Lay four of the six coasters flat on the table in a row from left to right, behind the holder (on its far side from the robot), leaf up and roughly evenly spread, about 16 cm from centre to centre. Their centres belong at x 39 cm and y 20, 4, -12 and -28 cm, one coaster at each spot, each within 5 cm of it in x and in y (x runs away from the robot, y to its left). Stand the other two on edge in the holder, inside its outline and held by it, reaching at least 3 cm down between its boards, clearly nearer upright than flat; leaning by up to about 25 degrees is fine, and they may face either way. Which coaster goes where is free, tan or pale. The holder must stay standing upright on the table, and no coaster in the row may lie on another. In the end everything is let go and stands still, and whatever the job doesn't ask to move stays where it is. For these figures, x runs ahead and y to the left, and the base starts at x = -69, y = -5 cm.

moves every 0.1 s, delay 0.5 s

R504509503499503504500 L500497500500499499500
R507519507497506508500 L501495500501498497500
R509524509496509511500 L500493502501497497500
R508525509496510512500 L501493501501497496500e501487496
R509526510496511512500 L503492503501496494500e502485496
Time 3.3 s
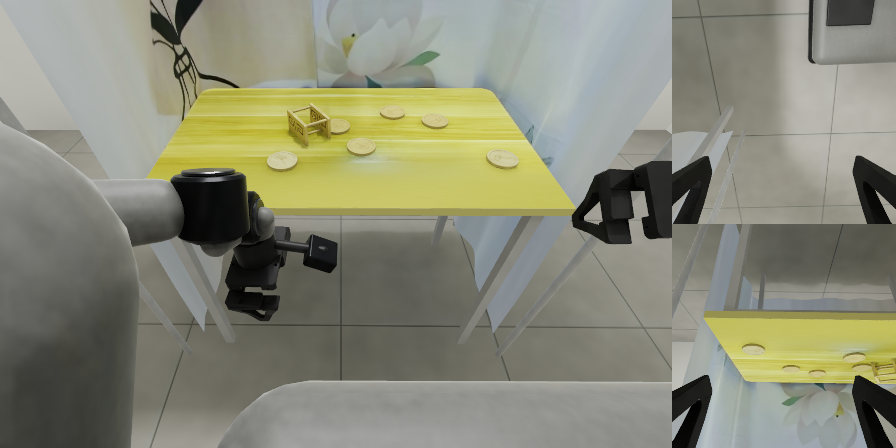C546 R579566316502583556400501501089e618560229 L475613323502600500496500400089e416527271

R508526511496512512500e495517496 L501487510503495495500
R507525511496512513500e494519498 L501488512504494495500
R507518513498513512500 L503490508503494493500
R507515514498514512500 L502493506502494493500
R506519513497513512500 L502495506501494493500e502489496
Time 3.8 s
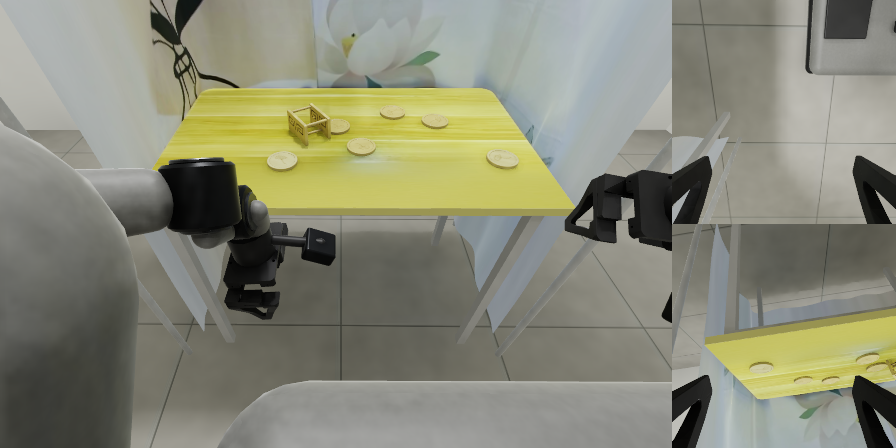C546 R583576320495585552402486513089e617563226 L475611322508600499500499400089e415525270

R506518514497514512500e496513501 L503495507501494493500e503489497
R505517513496514513500e495515502 L501492512503494494500
R504512514497514512500 L505492512504495493500
R504510515498514510500 L503495509502494493500
R501513514497514511500 L502496508501493494500
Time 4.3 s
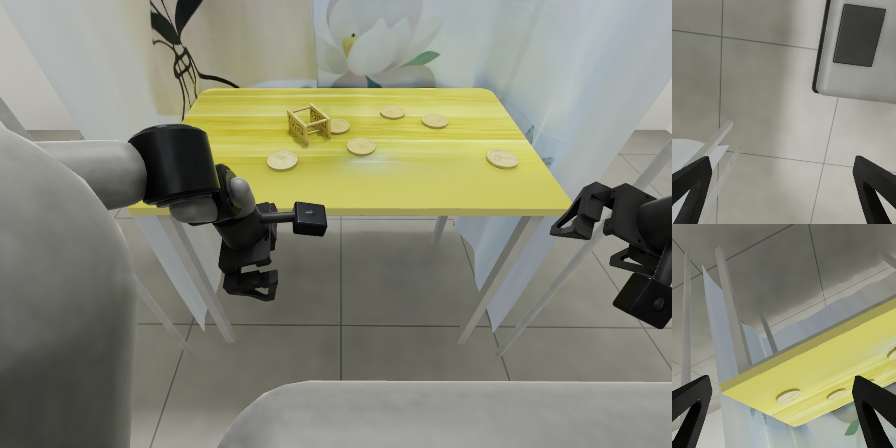C546 R586589326485587547414465537089e614570225 L477606326521598504513501401089e415521267

R501512514496515512500 L502497509502493494500
R500510515496515512500e497509506 L503497509502494493500e502494498
R498508515496514511500e497510507 L502498509502494493500e503494498
R498505515496514510500 L502495511503494495500
R496505514496513510500 L505494511503495494500
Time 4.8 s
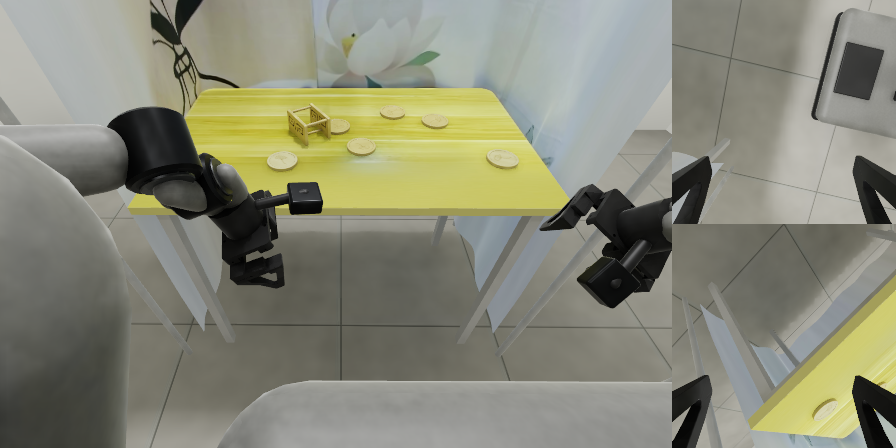C546 R587598332476586545436451559089e613575226 L478602331531595509524502403089e415518265

R495505515496513511500 L505495510502496494500
R493504515496514512500 L505496510502495495500
R492501516495514511500 L504499508501496497500
R492501516495513511500 L505499506501498497500
R492499517495512510500 L504499505501498497500
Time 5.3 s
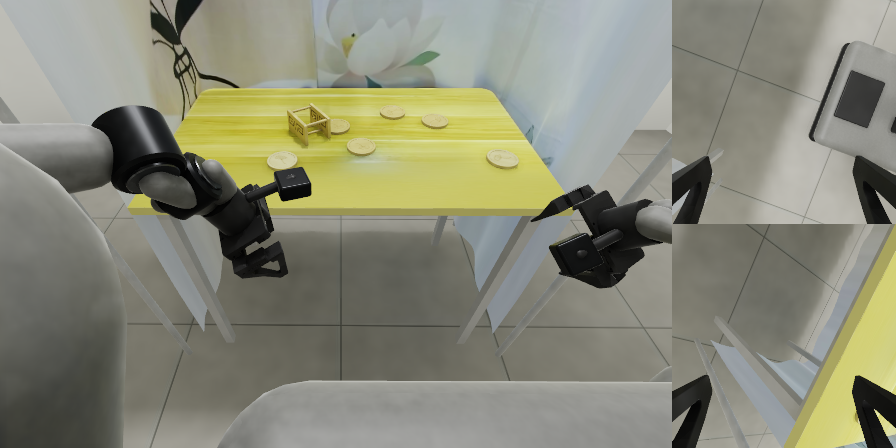C546 R586604339469584544465447577089e613577229 L479600335541590516535501406089e415517265

R492498517494513510500 L504500505
R492496518493513509500 L503500503
R491495519493513509500 L503500502
R491493520492513508500 L503501501
R491492521491513507500e511476532 L503501501
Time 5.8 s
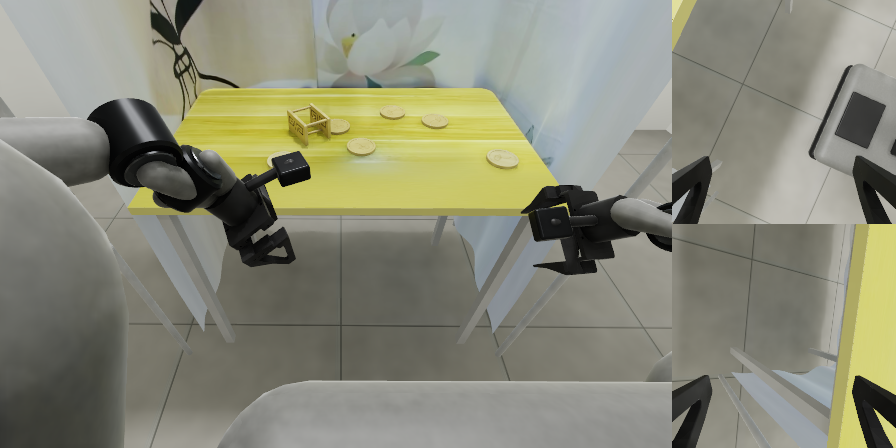C546 R583607346463582544494451587089e614577234 L480599339544588519540500408089e415517265

R491488523491513506500e510470538 L502501501
R492486523489512504500 Le502496501
R492484521489510502500 Le503496501
R494482520492509500500 L502498501
R495484517494507500500 L502498501
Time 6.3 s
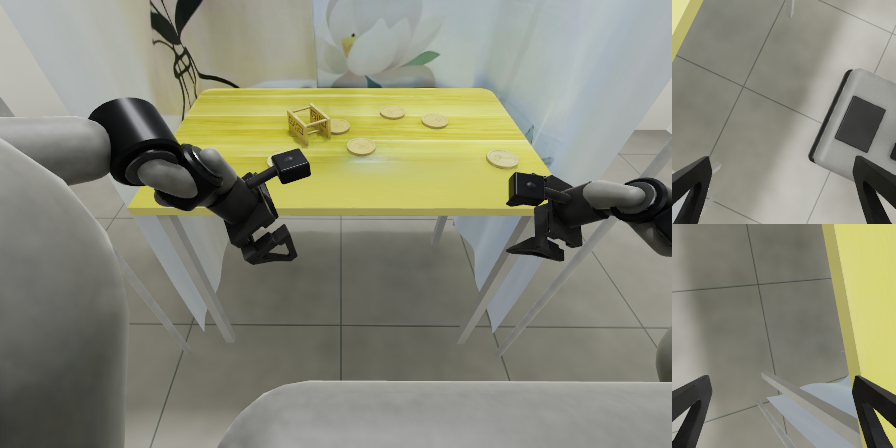C546 R576608354457581539526470592089e617572247 L480598340545587520541500409089e415517265

R498490511496504500500
R500492508496503499500
R499494507495503498500
R498494507496503498500
R499492507497503498500
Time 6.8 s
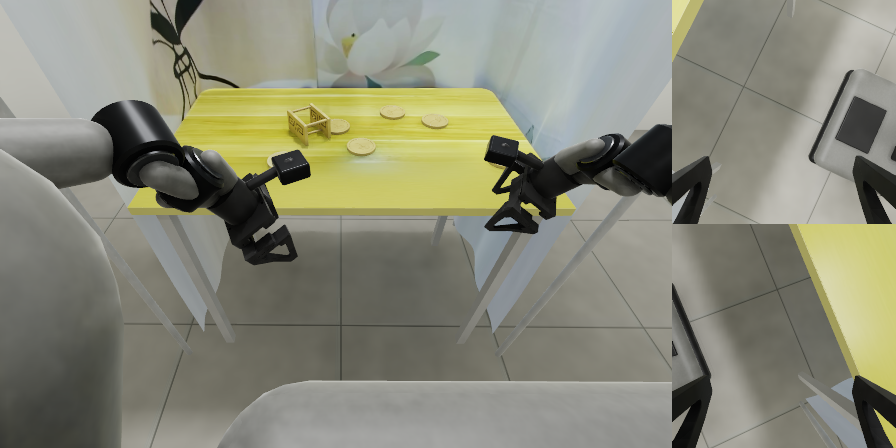C546 R571604362458586529542490590089e618562264 L480599340545587520541500409089e416517266

R500495506497503499500
R500496506497503499500
R500496505496502499500
R500495504497502499500
R502495504
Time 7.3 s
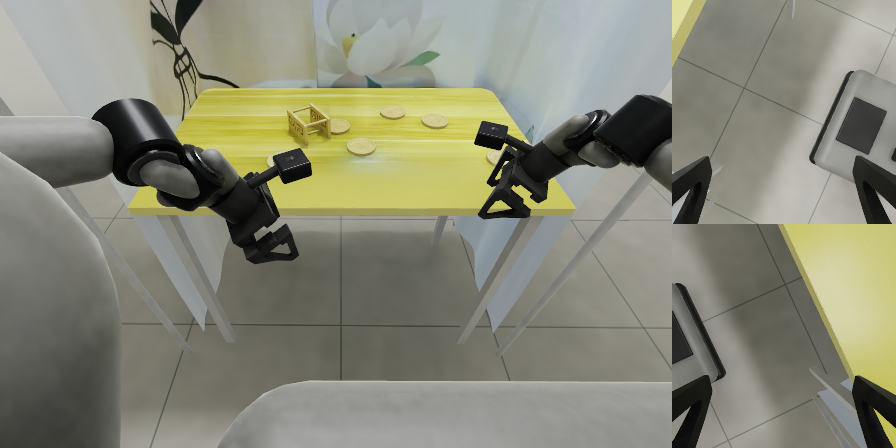C546 R569602365460589524544496589089e616559271 L481599340545587520541500409089e416517266

R502499501
R503501500
R503502500
R503502500
hold
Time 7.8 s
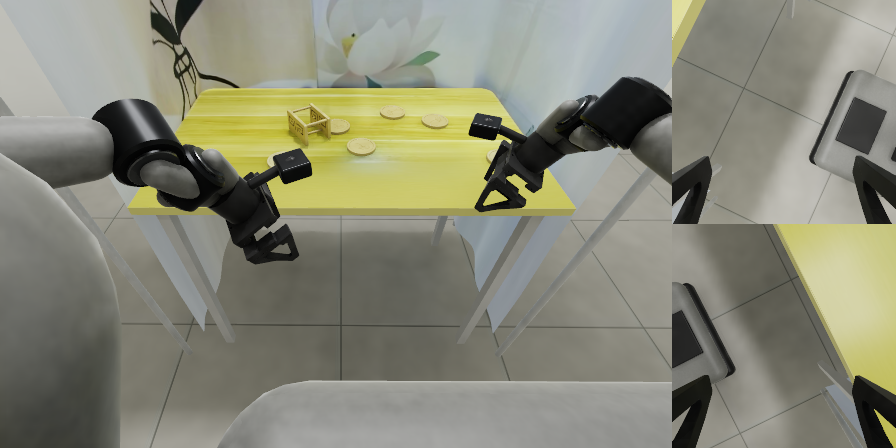C546 R568600367462590520547500588089e614557276 L481599340545587520541500409089e416517266

hold
hold
hold
hold
B505500500
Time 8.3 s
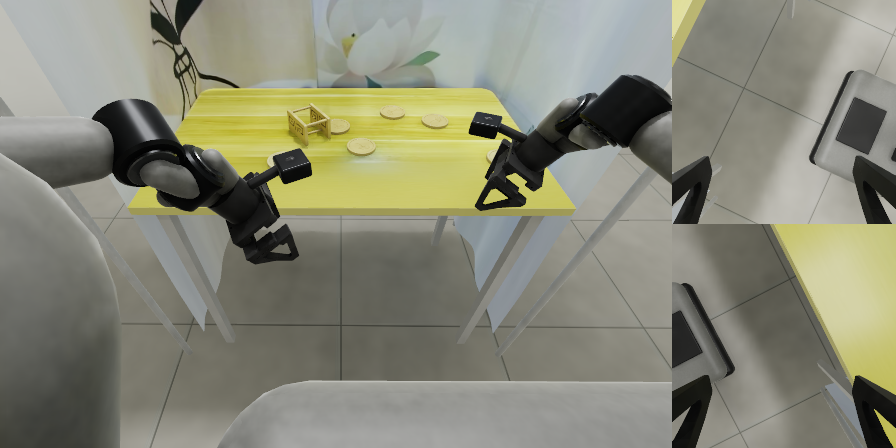C546 R569600367462590520547500588089e614557277 L481599340545587520541500409089e416517266

B510501500
B515501500
B518501500
B519502500
B519502500
B518502500
B518502500
B518502499
B519502499
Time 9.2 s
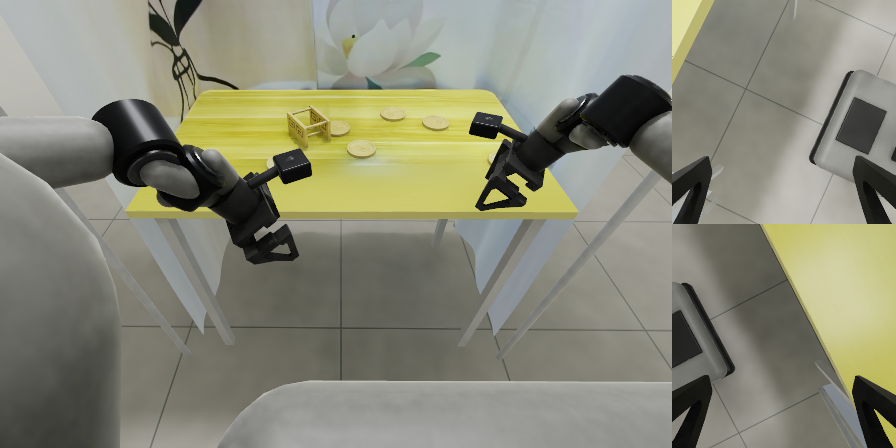C546 R564599365462590520547500588089e610556274 L476598337545587521542500409089e412516262

B519503500
B519503500
B519503500
B519502500
B519502500
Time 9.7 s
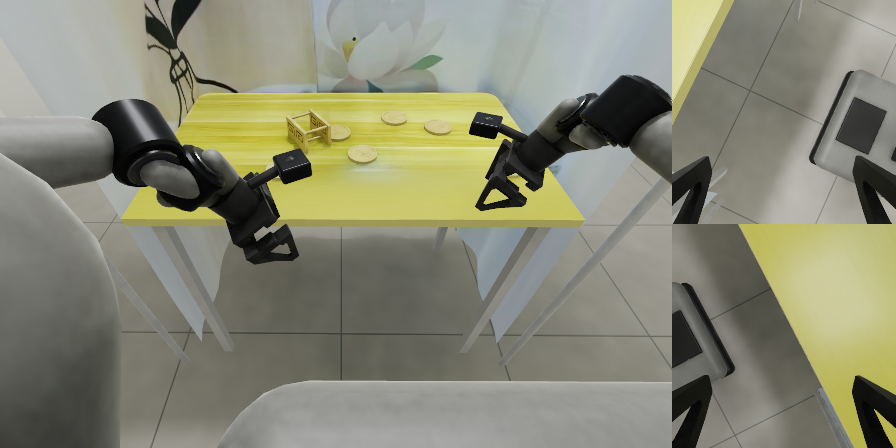C546 R568599366462590519546500589089e614556276 L480598337545587521543500410089e417516262

B519502500
B518502500
B518502500
B518502500
B519502500
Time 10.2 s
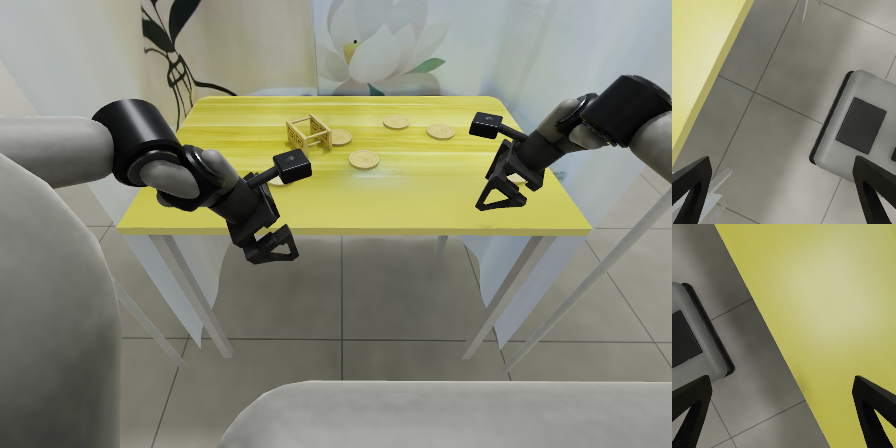C546 R567602366462590520547500588089e612558275 L479600338545587521542500409089e414518263

B519502499
B519502499
B519502500
B519503500
B519503500
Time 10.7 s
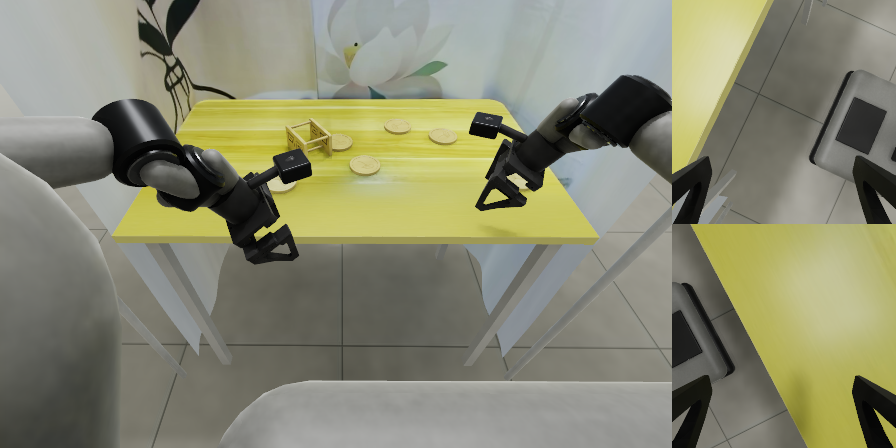C547 R566601365462590520547500588089e612558275 L478600337545587521542500409089e414518262

B519503500
B518502500
B518502500
B518502499
B519502499
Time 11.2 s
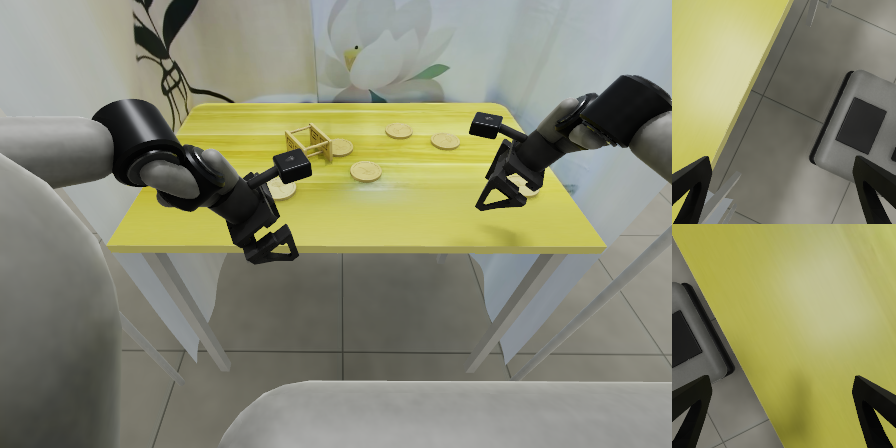C546 R568601368462590520547500588089e614558277 L480600340545587521542500409089e416518265

B519502500
B519502500
B519502500
B519502500
B519502499
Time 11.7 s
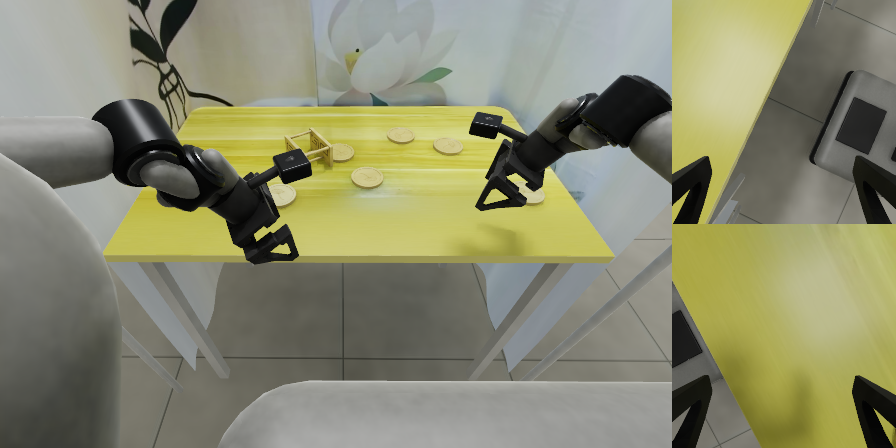C546 R570599366462590520547500588089e615555275 L482597338545587521541500409089e418515264

B519503499
B518503500
B518503500
B518502500
B519502500
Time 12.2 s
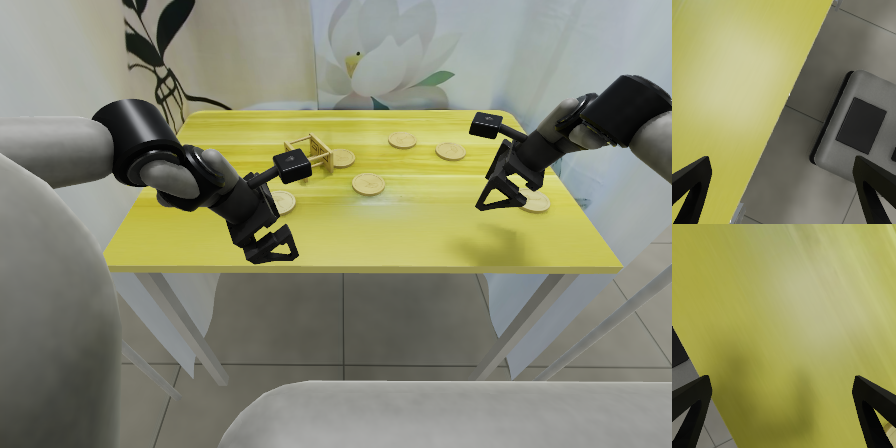C546 R568601371462590520546500589089e614558281 L480600343545587521542500409089e416518268

B519502500
B519502499
B519502499
B519502500
B519502500
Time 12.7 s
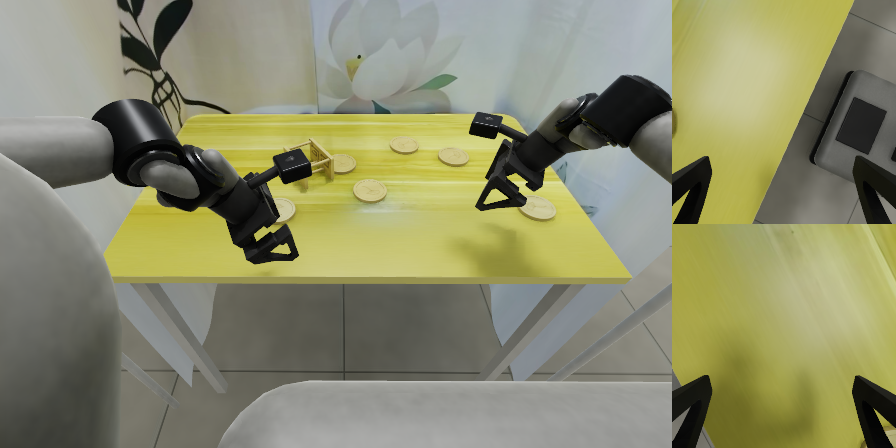C547 R569606367462590520547500588089e614562276 L481604339545587521542500409089e416522265

B519502500
B518503500
B518503500
B518503499
B519502499
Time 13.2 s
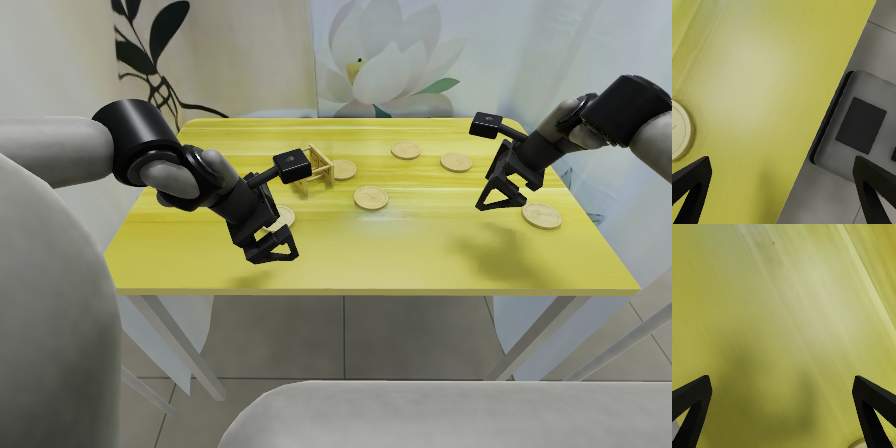C546 R571601369463590520548500588089e616557278 L483599343546587520541500409089e418518269

B519502500
B519502500
B519502500
B519502500
B519502499
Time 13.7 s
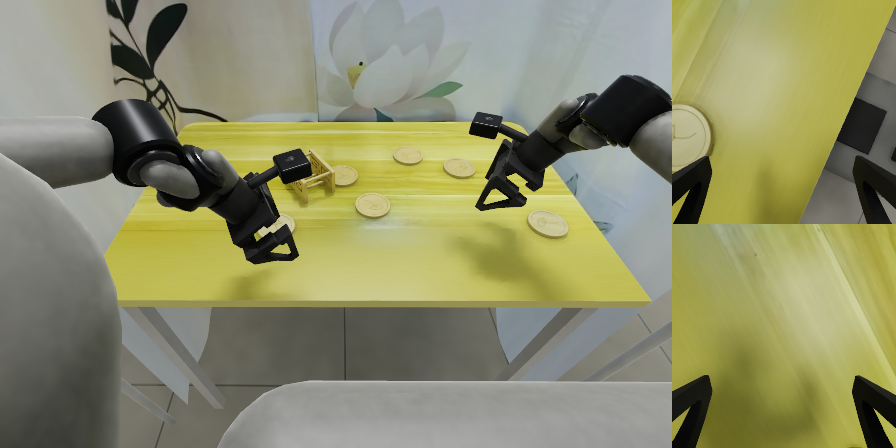C546 R563598370462590519546500589089e610554280 L476596341545587521543500410089e412515266

B519502499
B518502500
B518502500
B518502500
B519503500
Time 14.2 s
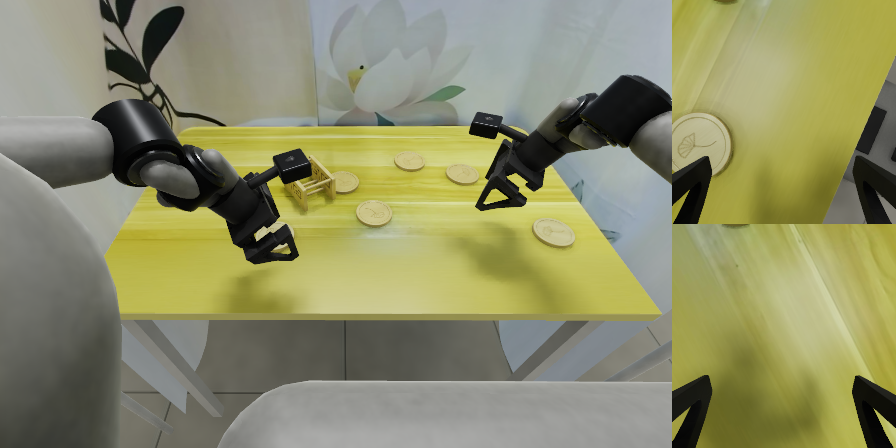C546 R567599369462590520546500589089e613556279 L479598341545587521542500409089e415516266

B519503499
B519503499
B519502500
B519502500
B519502500
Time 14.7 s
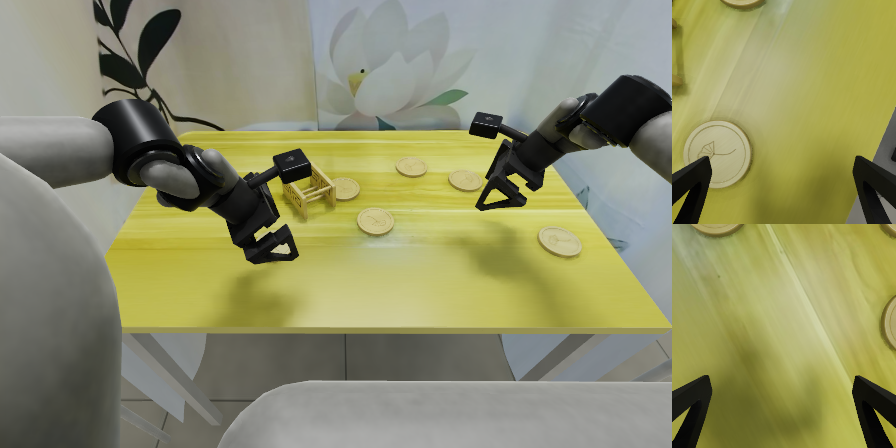C546 R566602366462590520547500588089e612558275 L478600339545587521541500409089e414518264

B519502500
B518502500
B518502499
B518502499
B519502500
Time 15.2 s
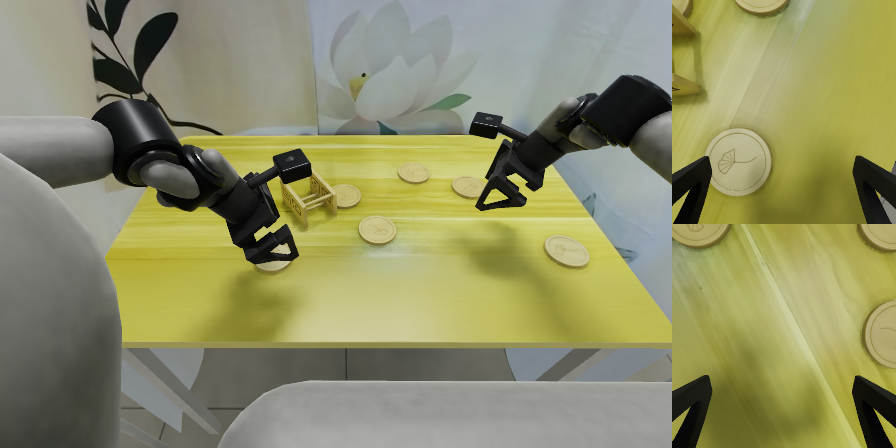C546 R567601366462590520547500588089e613558276 L479600338545587521542500409089e415518263

B519503500
B519503500
B519503500
B519502500
B519502499
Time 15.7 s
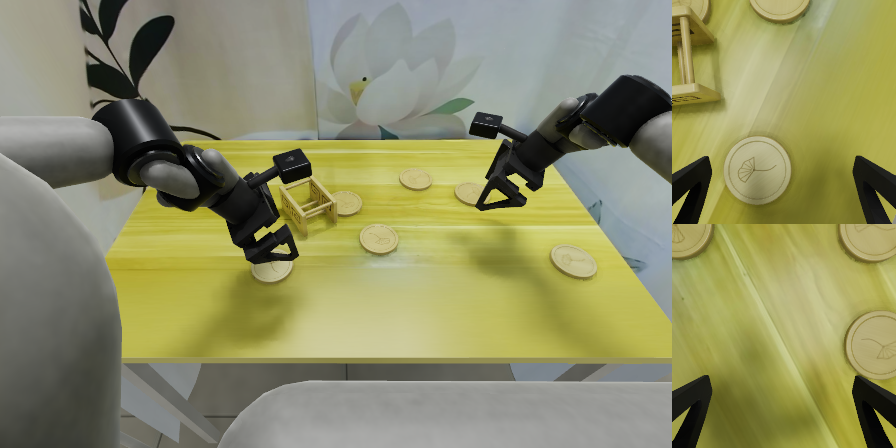C547 R567602368462590520546500589089e613558278 L479600340545587521542500409089e415518265

B519502499
B518502500
B518502500
B518502500
B519502500
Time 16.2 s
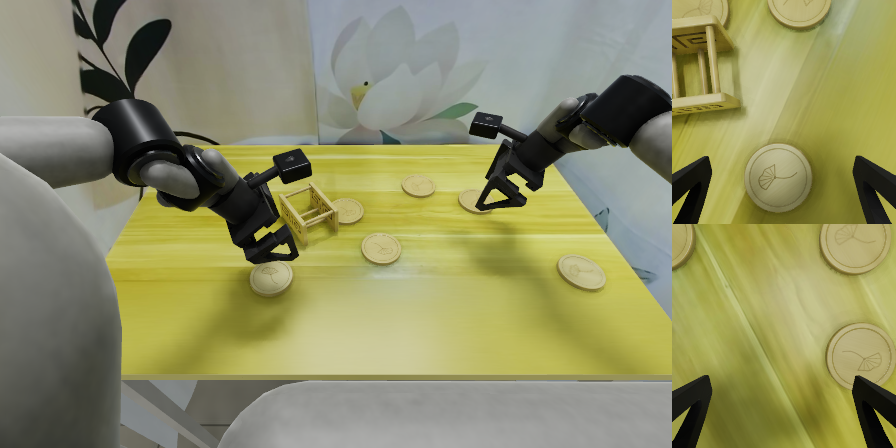C546 R571599367462590520547500588089e616556276 L483598340545587520541500409089e418516266

B519502500
B519502500
B519503499
B519503500
B519503500
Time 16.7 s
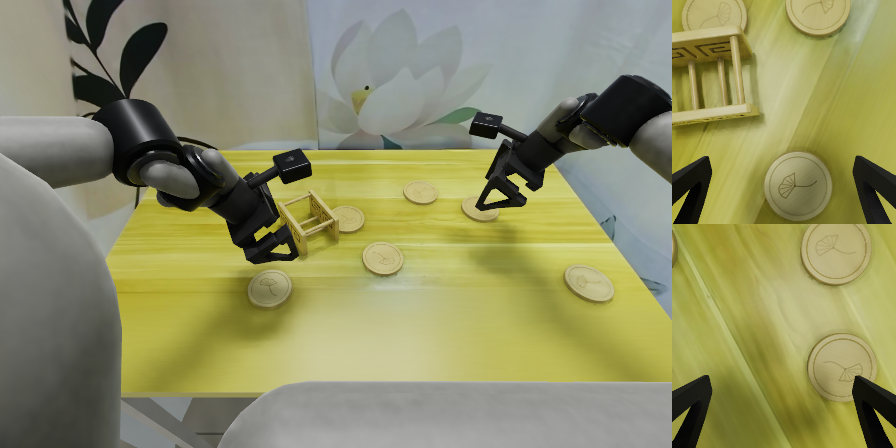C546 R569600367462590520548500588089e614557276 L481599340545587520541500409089e416517266

B519502499
B518502499
B518502500
B513502500
B509501500
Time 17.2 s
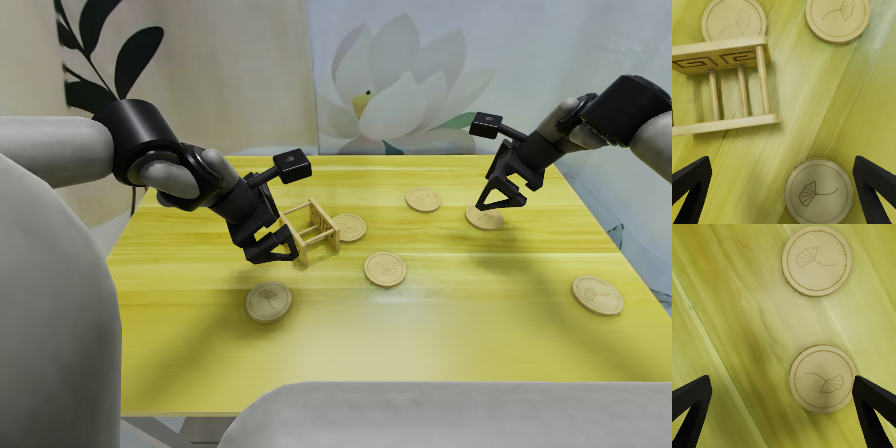C546 R570602368462590520547500588089e616558277 L482600340545587521542500409089e418518266

hold
hold
hold
hold
hold
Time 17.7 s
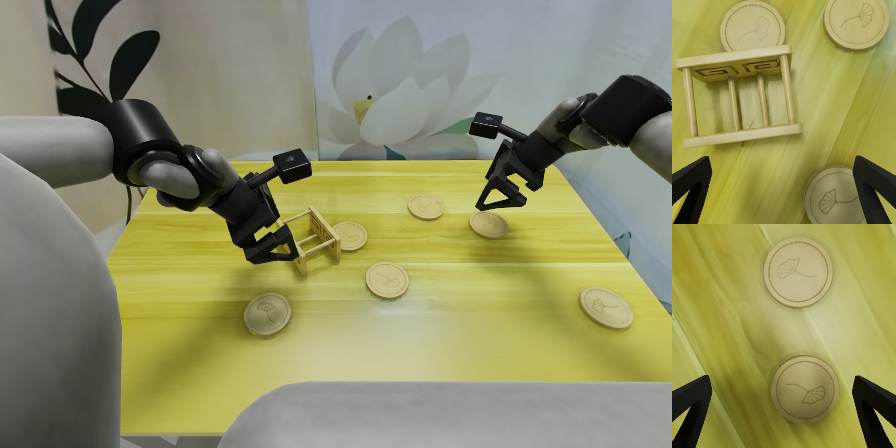C546 R568604365462590520547500588089e614560274 L480602337545587521542500409089e416520262

R489499498500498500500
R478498497500496500500 L500499500
R466499496500493501500
R462500497501491502500
R466501496501491502500
R466502496501489502500 L498502493
R464502497501487502500 L497504487
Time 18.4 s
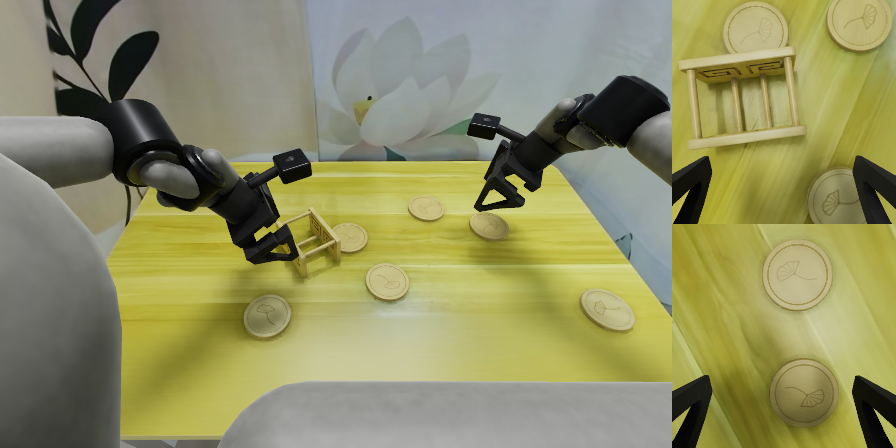C546 R566604364462591519546501589089e613560274 L480602337545587521542500409089e416520262

R466502497501488502500 L494505486
R468503497501489501500 L494506486500498500500
R465504497501488501500 L492508484
R467503497500488502500 L493508484
R468502497500488502500 L492510482501498500500
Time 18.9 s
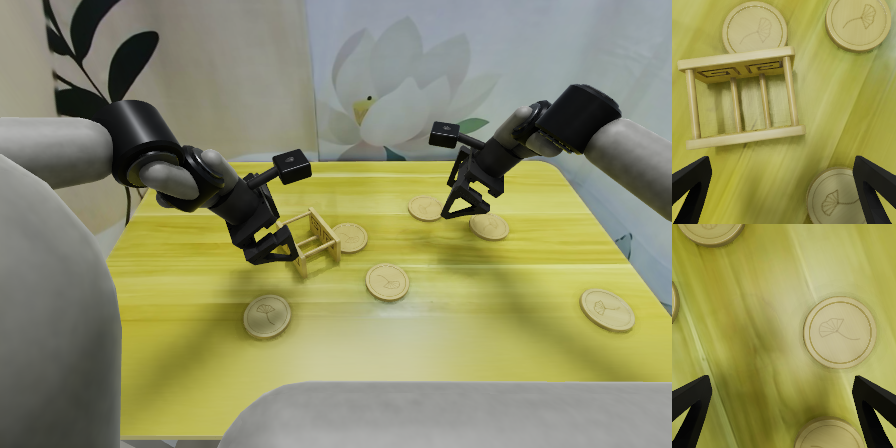C546 R549606361458590513532501595089e609563279 L480602335546587520542499409089e416520261

R467502497501488502500 L492512480
R465503496501488502500 L492513478
R466504496501489502500 L491513483500498501500
R465505496501489502500 L492515485
R466505496500490502500 L493516486
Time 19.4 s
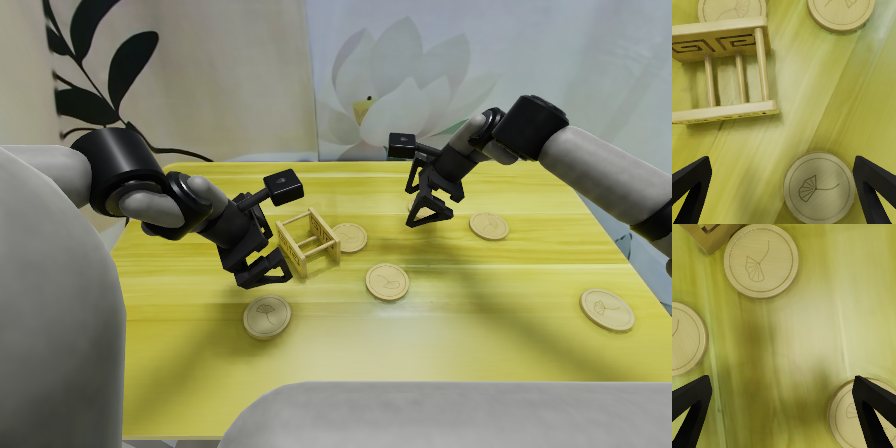C546 R532608359453588504512502599089e603565284 L478605328546586521543499410089e415518256

R472508496500492501500 L495514489e503498498
R479510498501494500500 L497512493e503498501
R484510498500496500500 L497506501502499501500
R486508499500497501500 L501501503
R490506499 L501504498
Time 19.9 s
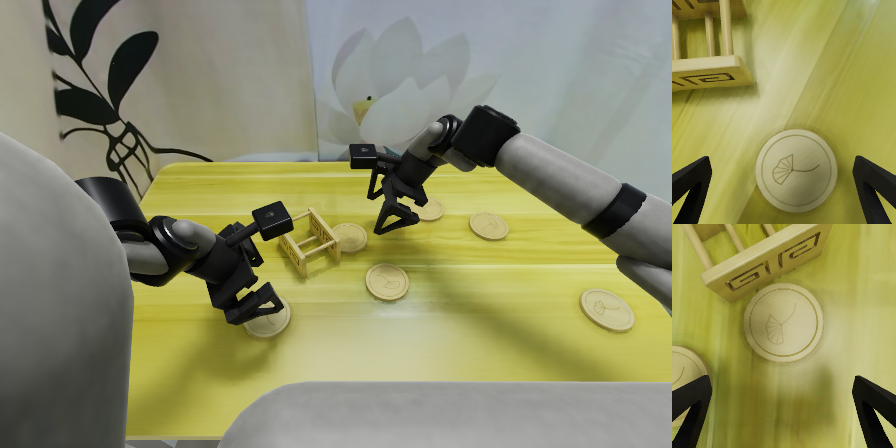C546 R516612357451587496493501600089e595567289 L475612319545586522545500411089e414517250

R494508498 L501506499
R498508500 L500507499
R500508501 L499507499
R500509500 L500506499
R499508499 L500506499
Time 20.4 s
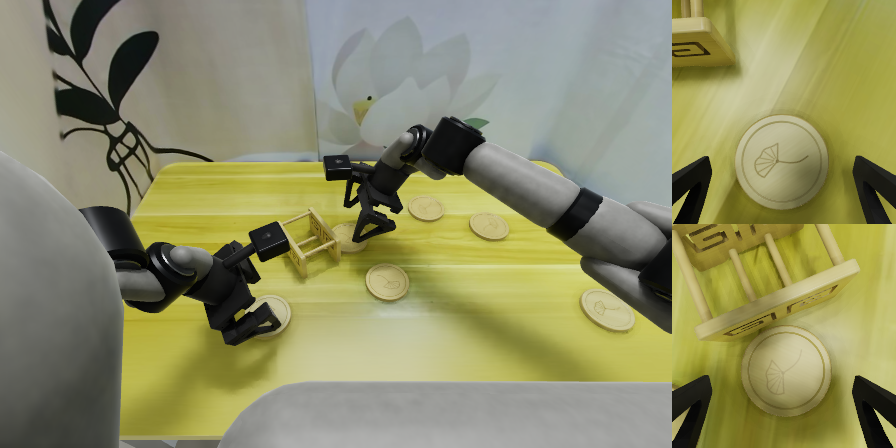C546 R506616356451587492485501599089e589570292 L474617315545586523547499412089e415517250

R499508499 L500506499
R498508499 L499506499
R499506499 L500504499
R499504498 L500502499
R499502499
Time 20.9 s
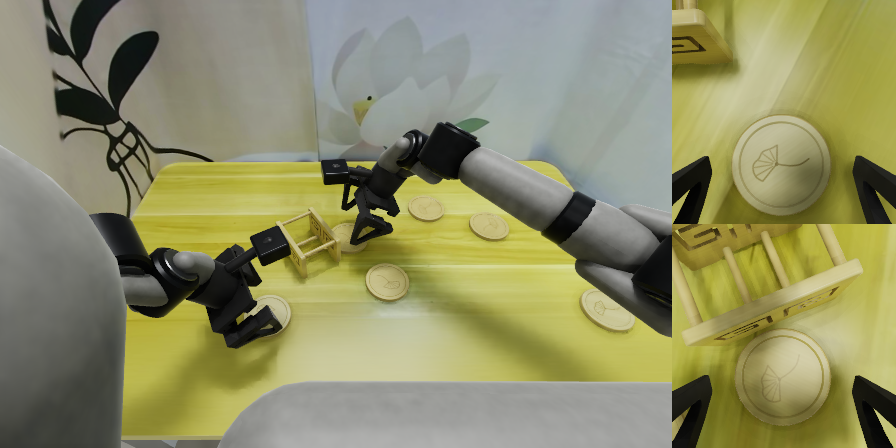C546 R506618357451587492485500599089e588571293 L474619315545586523547499411089e415518251

R499502499
R499502500
R499502499
R500502499
hold
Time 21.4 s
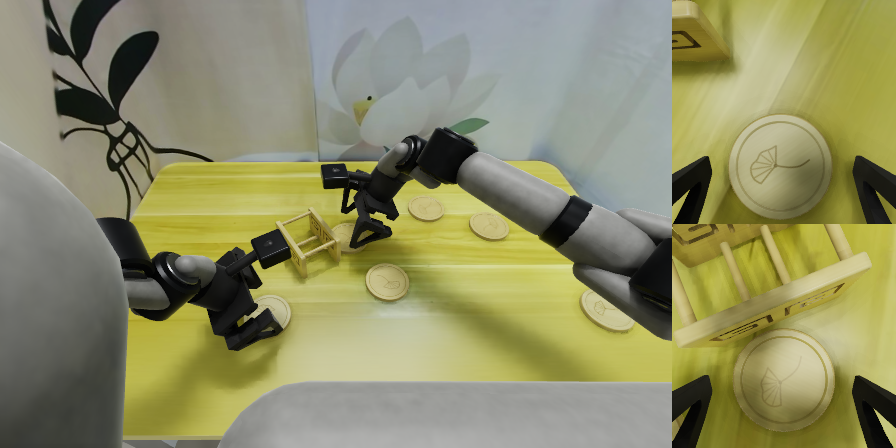C546 R506620357451587492485500599089e588572292 L474620315545586523547499411089e415519252

hold
hold
R499505501 L499506500
R499511501501499500500 L497511500
R500514500 L497512499
R500513499 L499510500
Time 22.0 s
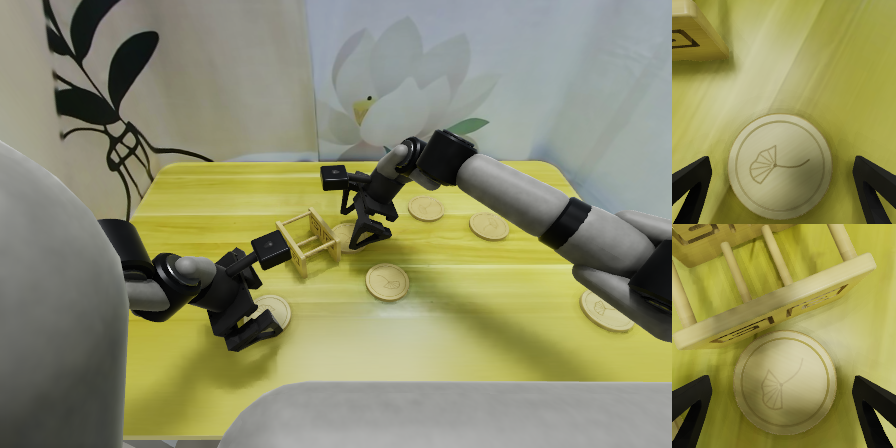C546 R506620357450587492484500599089e588572292 L474620315545586523546500411089e415519252

R500508500 L501507500
R499505500 L501505500
R499502500499500500493 L500502501500500500493
R499501500499500500493 L499501501500500500493
R499500500500500500476 L500499500500500500476
R500499500500500500480 L500499500500500500480
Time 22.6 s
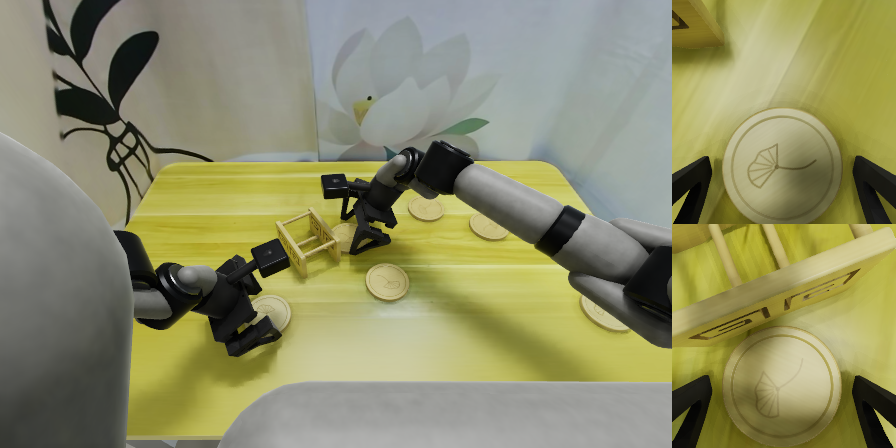C546 R506625357451587493483499599089e587574291 L473625315545586523546500411089e414521254

R501495500500500500487 L500495500500500500486
R502491501500500500487 L499492500500500500487
R501481501500500500487 L498483500500500501487
R501474500 L499474500
R500479500 L499481500
